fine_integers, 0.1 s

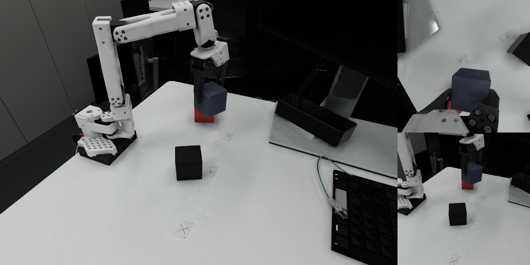R 182 123 120, 17 12 -98, -46 -87 -19, 50. Camera 326 -288 353, -31 72 -62, 92 39 -1
18229,12320,11968,-28863,7254,-2060,5012

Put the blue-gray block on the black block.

18937,9605,12190,-28552,8702,-2140,3986
